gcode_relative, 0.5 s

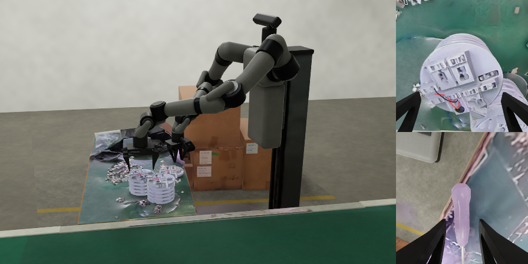R 338 -149 13, 0 -1 -100, 96 26 0, 35. L 559 77 103, 1 1 -100, -98 18 -1, 88. Camera 920 1698 850, -32 -88 -34, -94 35 0

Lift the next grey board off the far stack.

T1 G91 G1 X-0.2 Y1.4 Z-0.2 A-0.4 B-0.3 C-0.5 S0.0
T2 G91 G1 X0.0 Y0.0 Z0.0 A0.0 B0.0 C0.0 S90.0
